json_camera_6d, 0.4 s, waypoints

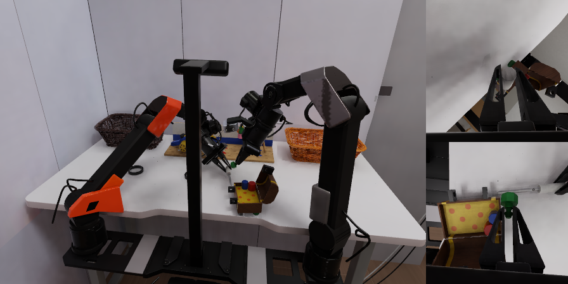R 81 59 844, -46 77 45, 8 -47 88, 9. L 54 98 978, 64 74 -22, 70 -68 -22, 15. Camera 520, 1 -91 -41
{"right": {"position": [0.081, 0.059, 0.844], "rotation": [-0.886, -0.439, -0.150, 0.083, -0.469, 0.880], "gripper": 0.009}, "left": {"position": [0.054, 0.098, 0.978], "rotation": [0.314, 0.016, 0.949, 0.704, -0.675, -0.221], "gripper": 0.015}}

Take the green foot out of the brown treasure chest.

{"right": {"position": [0.115, 0.035, 0.892], "rotation": [-0.636, -0.770, -0.053, 0.413, -0.397, 0.820], "gripper": 0.000}, "left": {"position": [0.054, 0.098, 0.978], "rotation": [0.313, 0.015, 0.949, 0.704, -0.675, -0.221], "gripper": 0.000}}
